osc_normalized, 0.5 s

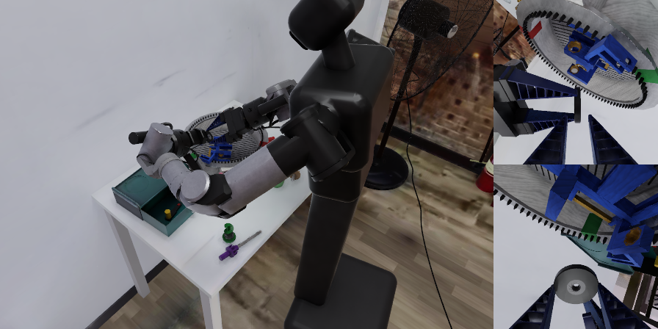R 417 -12 187, 76 33 -57, -62 65 -45, 48. L 423 25 201, -5 -83 -55, 76 33 -56, 26. Camera -151 858 1044, 31 -65 -70, -90 -44 1

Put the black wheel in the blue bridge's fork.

[0.000, 0.000, 0.000, 0.000, 0.000, 0.000, 0.92, -0.007, -0.062, -0.043, 0.000, 0.000, 0.000, 0.52]
